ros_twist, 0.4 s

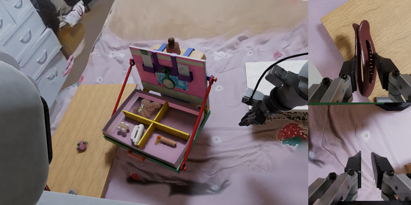R 480 -249 186, 17 48 -86, 94 -35 0, 17. L 226 463 106, 16 31 -94, 89 -46 0, 24. Camera 1 -193 860, 61 29 -74, 19 -96 -22

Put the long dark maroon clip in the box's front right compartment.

right_twist: {linear: {x: 0.000, y: 0.000, z: 0.000}, angular: {x: 0.00, y: 0.00, z: 0.00}}
right_gripper: {position: 0.018}
left_twist: {linear: {x: 0.034, y: -0.094, z: 0.041}, angular: {x: -0.07, y: 0.02, z: 0.04}}
left_gripper: {position: 0.000}
